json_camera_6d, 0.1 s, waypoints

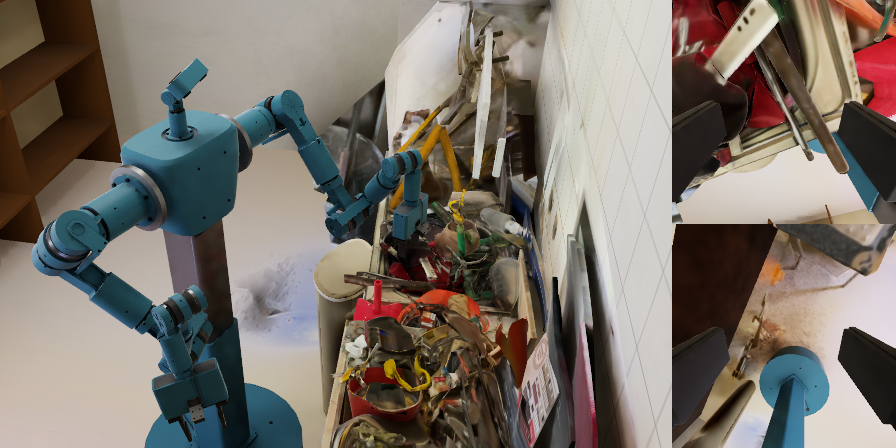R -289 453 1512, 22 88 42, -94 30 -15, 72. L 220 68 2056, 1 84 55, -54 47 -70, 72. Base. Head 21 48. Camera 1366, 0 -83 -56
{"right": {"position": [-0.289, 0.453, 1.512], "rotation": [0.259, 0.367, -0.894, -0.942, 0.302, -0.149], "gripper": 0.072}, "left": {"position": [0.220, 0.068, 2.056], "rotation": [0.843, 0.287, -0.455, -0.538, 0.465, -0.703], "gripper": 0.072}, "base": [0.000, 0.000, 0.000], "head": [0.359, 0.831]}

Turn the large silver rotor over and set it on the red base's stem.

{"right": {"position": [-0.290, 0.453, 1.512], "rotation": [0.256, 0.369, -0.893, -0.943, 0.297, -0.148], "gripper": 0.072}, "left": {"position": [0.220, 0.068, 2.056], "rotation": [0.841, 0.293, -0.455, -0.541, 0.462, -0.703], "gripper": 0.072}, "base": [0.014, -0.004, -0.008], "head": [0.354, 0.825]}
